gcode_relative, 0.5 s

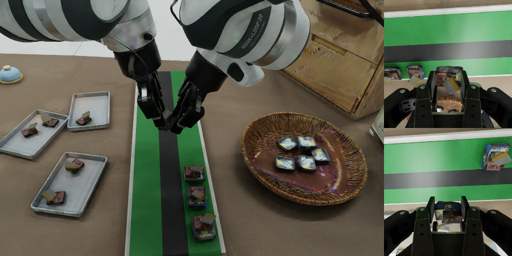R 491 -2 110, -2 42 -91, -100 -4 0, 42. L 488 34 131, 1 -24 -97, 100 4 0, 40. Camera 6 -17 516, 75 -3 -66, -1 -100 3

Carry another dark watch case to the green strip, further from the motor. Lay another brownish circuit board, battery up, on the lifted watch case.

T1 G91 G1 X-6.8 Y-19.5 Z-3.0 A-0.1 B-0.1 C0.6 S1.5
T2 G91 G1 X9.0 Y53.8 Z14.9 A3.0 B-0.1 C-5.7 S47.9
